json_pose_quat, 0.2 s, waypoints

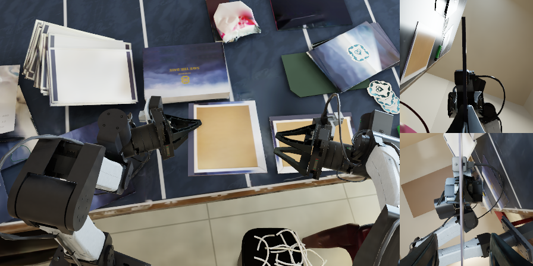R 346 -55 161, -2 98 -18, -33 -18 -93, 43. L 338 133 130, 63 -77 -7, 32 18 93, 2. Camera 1 9 915, 38 13 -92, 34 -94 1
{"right": {"position": [0.346, -0.055, 0.161], "rotation": [0.630, -0.758, 0.120, 0.116], "gripper": 0.043}, "left": {"position": [0.338, 0.133, 0.130], "rotation": [0.673, 0.631, 0.370, 0.107], "gripper": 0.002}}

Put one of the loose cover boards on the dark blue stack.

{"right": {"position": [0.346, -0.052, 0.161], "rotation": [0.630, -0.759, 0.119, 0.114]}, "left": {"rotation": [0.673, 0.632, 0.369, 0.108], "gripper": 0.000}}
